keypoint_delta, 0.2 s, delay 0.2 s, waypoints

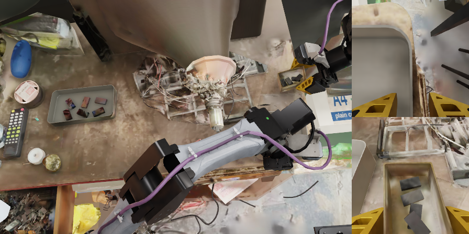R 215 796 443, -79 61 -8, -9 1 100, 52. L 156 836 236, 33 95 -2, -4 0 -100, 26. Camera 869, -14 91 40, 99 15 0

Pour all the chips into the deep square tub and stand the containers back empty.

R501501500495499539502498458 L474415466499504510488501519
